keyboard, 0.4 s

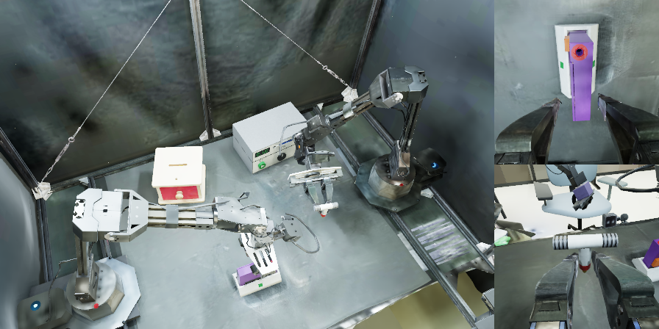R 211 915 542, 18 21 -96, -98 -1 -19, 13. L 18 961 407, -1 100 -1, 37 0 -93, 42. Camera 1075, 0 80 61, 100 0 0

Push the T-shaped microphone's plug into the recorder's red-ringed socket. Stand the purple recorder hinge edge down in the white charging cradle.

R> x13 L> a45 r17 s2 i2 l5
